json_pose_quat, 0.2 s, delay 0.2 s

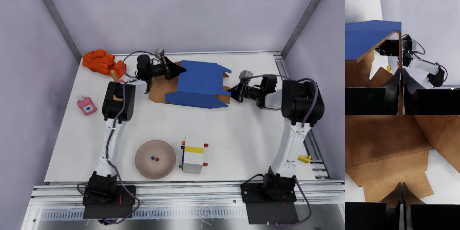R 475 -217 20, 46 86 -20, 89 -46 7, 0. L 539 2 118, 29 -96 2, -2 2 100, 3. Camera -137 47 855, 50 1 -86, -1 -100 -2
{"right": {"position": [0.475, -0.217, 0.020], "rotation": [0.306, -0.651, -0.420, -0.553], "gripper": 0.000}, "left": {"position": [0.539, 0.002, 0.118], "rotation": [0.706, 0.693, 0.096, 0.108], "gripper": 0.003}}

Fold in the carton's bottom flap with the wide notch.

{"right": {"position": [0.464, -0.215, 0.008], "rotation": [0.317, -0.665, -0.411, -0.536]}, "left": {"position": [0.546, 0.001, 0.103], "rotation": [0.701, 0.698, 0.106, 0.102], "gripper": 0.000}}
